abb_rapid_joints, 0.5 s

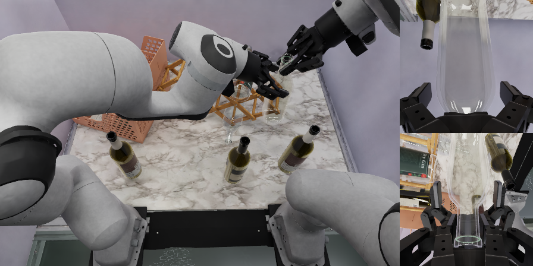R joints -7 -42 0 -138 35 87 35, 311 -196 454, -6 59 -80, -100 -3 5, 28. L joints -46 -15 -7 -136 -86 148 -124, 308 -203 391, 2 -87 -49, 100 4 -3, 85. Camera -165 40 935, 50 -2 -87, -2 -100 1
T_ROB_R: MoveAbsJ [-7.1,-42.2,-0.4,-138.3,35.4,87.4,35.3], vmax, fine, tool0;
T_ROB_R: g_MoveTo 28.0;
T_ROB_L: MoveAbsJ [-46.3,-14.9,-6.6,-136.5,-86.0,148.2,-123.9], vmax, fine, tool0;
T_ROB_L: g_MoveTo 84.9;

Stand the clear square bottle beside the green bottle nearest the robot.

T_ROB_R: MoveAbsJ [-7.1,-42.6,-0.6,-138.4,35.4,87.4,35.1], vmax, fine, tool0;
T_ROB_R: g_MoveTo 0.1;
T_ROB_L: MoveAbsJ [-45.4,-18.9,-5.2,-139.0,-83.0,145.9,-126.0], vmax, fine, tool0;
T_ROB_L: g_MoveTo 85.0;
